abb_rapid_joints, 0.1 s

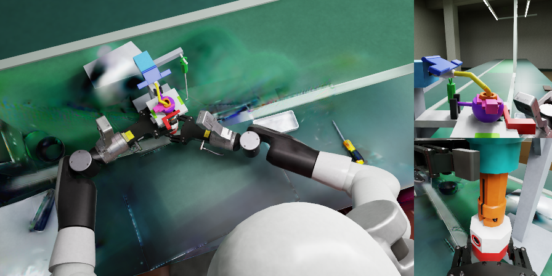R joints 18 34 -45 -83 35 -6 6, 526 -45 83, 74 65 -16, 66 -75 2, 51. L joints -59 21 73 -46 -63 -18 -63, 522 -39 203, 7 -100 0, -100 -7 -1, 56. Camera 153 50 1059, 28 -17 -95, -52 -86 0
T_ROB_R: MoveAbsJ [18.3,34.3,-45.4,-83.2,35.3,-6.2,5.8], vmax, fine, tool0;
T_ROB_R: g_MoveTo 50.5;
T_ROB_L: MoveAbsJ [-58.5,20.9,73.0,-46.2,-63.4,-18.2,-63.1], vmax, fine, tool0;
T_ROB_L: g_MoveTo 56.2;

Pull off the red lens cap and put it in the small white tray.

T_ROB_R: MoveAbsJ [18.0,34.0,-46.2,-81.6,35.2,-5.6,6.0], vmax, fine, tool0;
T_ROB_R: g_MoveTo 10.0;
T_ROB_L: g_MoveTo 56.7;
